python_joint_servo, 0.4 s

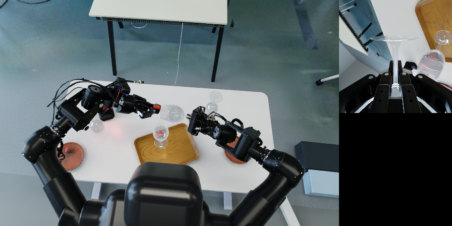R joints 86 -40 0 96 -129 30 13, 470 -91 271, 56 45 -69, -82 18 -55, 10. L joints -83 42 -18 -76 84 -46 -32, 437 58 378, 21 -80 -56, -81 -47 36, 29. Camera -41 -29 1293, 45 3 -89, 10 -100 2
right.servo_j([1.495, -0.693, 0.005, 1.676, -2.254, 0.532, 0.220])
right.gripper.move(0.010)
left.servo_j([-1.456, 0.725, -0.307, -1.324, 1.472, -0.810, -0.561])
left.gripper.move(0.029)

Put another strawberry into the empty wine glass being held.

right.servo_j([1.516, -0.675, 0.009, 1.654, -2.252, 0.537, 0.235])
right.gripper.move(0.000)
left.servo_j([-1.470, 0.712, -0.312, -1.320, 1.464, -0.818, -0.552])
left.gripper.move(0.018)
